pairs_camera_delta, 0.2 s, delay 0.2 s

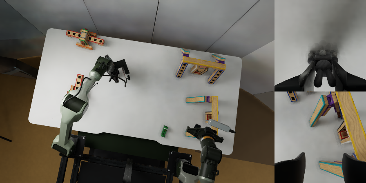R 308 166 1042, 13 -33 94, 95 31 -2, 49. L -127 -117 1275, 12 6 99, 37 92 -10, 27. Camera 1295, 0 -11 -99

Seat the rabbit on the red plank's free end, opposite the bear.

R: position x=+0 y=+0 z=+0 rotation rx=+0.0 ry=+0.0 rz=-0.1 grip=+1 | L: position x=-32 y=-7 z=-47 rotation rx=+1.6 ry=+0.1 rz=-8.6 grip=-27
